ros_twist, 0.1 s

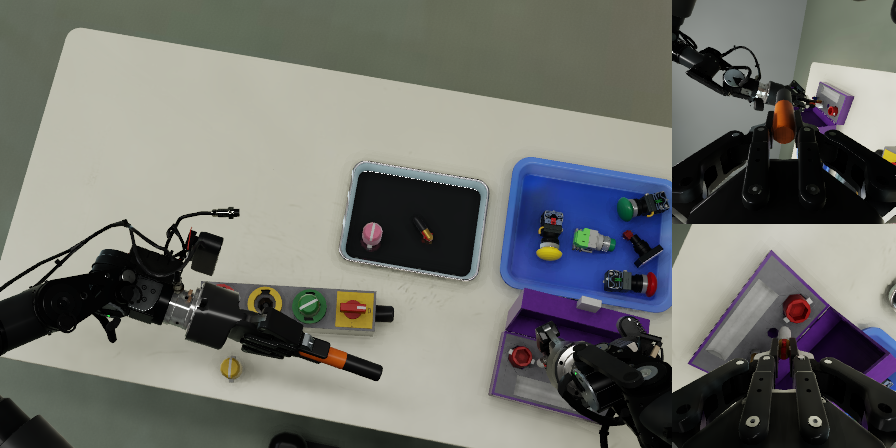R 303 -289 109, 15 3 -99, 80 59 14, 13. L 238 53 311, -12 -96 -24, -16 26 -95, 23. Camera 135 9 1374, 25 4 -97, 18 -98 0

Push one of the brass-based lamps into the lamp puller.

right_twist: {linear: {x: -0.065, y: 0.148, z: 0.137}, angular: {x: 1.14, y: -0.34, z: 0.10}}
right_gripper: {position: 0.000}
left_twist: {linear: {x: 0.000, y: 0.000, z: 0.000}, angular: {x: 0.00, y: 0.00, z: 0.00}}
left_gripper: {position: 0.008}
